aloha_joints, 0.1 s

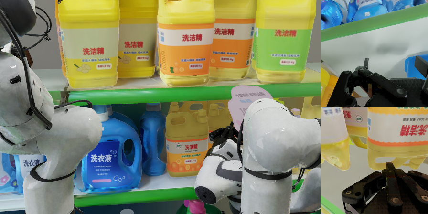R joints 84 -100 -136 -155 115 89 94, 497 -248 184, 89 -33 31, 36 93 -4, 0. L joints 1 -53 30 -152 15 127 20, 351 452 385, 45 0 -89, 4 100 2, 87. Camera -826 -28 638, 96 2 -28, 2 -100 0
[0.025, -0.929, 0.525, -2.646, 0.263, 2.215, 0.345, 0.99, 1.465, -1.747, -2.379, -2.703, 2.015, 1.560, 1.645, 0.00]

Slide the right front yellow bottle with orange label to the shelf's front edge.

[0.025, -0.929, 0.525, -2.646, 0.263, 2.215, 0.345, 0.99, 1.543, -1.684, -2.303, -2.666, 2.083, 1.525, 1.695, 0.00]
